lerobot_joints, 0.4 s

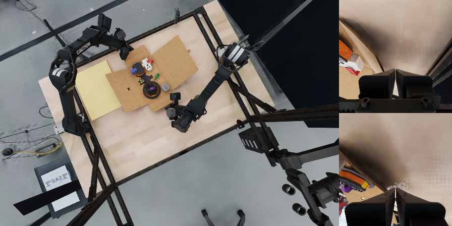R joints 29 120 75 -25 41 37, -104 -24 38, 46 53 -71, -88 36 -31, 0. L joints 47 139 106 -35 40 34, 313 14 29, -24 -66 -71, 95 -2 -30, 0. Camera -201 4 871, 8 -3 -100, -43 -90 -1
{"right_j1.pos": 28.8, "right_j2.pos": 120.4, "right_j3.pos": 74.9, "right_j4.pos": -25.0, "right_j5.pos": 41.4, "right_j6.pos": 36.6, "right_grip.pos": 0, "left_j1.pos": 47.2, "left_j2.pos": 139.1, "left_j3.pos": 106.1, "left_j4.pos": -35.3, "left_j5.pos": 40.1, "left_j6.pos": 33.6, "left_grip.pos": 0}

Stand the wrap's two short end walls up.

{"right_j1.pos": 27.0, "right_j2.pos": 120.4, "right_j3.pos": 72.2, "right_j4.pos": -21.2, "right_j5.pos": 40.6, "right_j6.pos": 34.5, "right_grip.pos": 0, "left_j1.pos": 46.2, "left_j2.pos": 136.9, "left_j3.pos": 102.4, "left_j4.pos": -33.0, "left_j5.pos": 39.5, "left_j6.pos": 32.2, "left_grip.pos": 0}
